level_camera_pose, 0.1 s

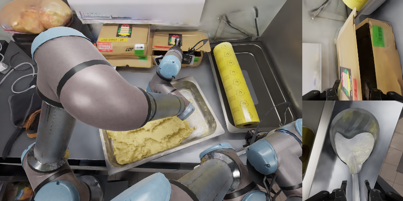R 395 704 103, 0 100 0, 29 1 -96, 33. L 120 637 612, 21 53 82, -13 85 -51, 46. Camera 769, -2 90 44, 100 3 0
R599676276500600500529501404033 L530659403521553582487585449046

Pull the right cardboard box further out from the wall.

R599680276499600500529501404033 L531660406521553582487585449046
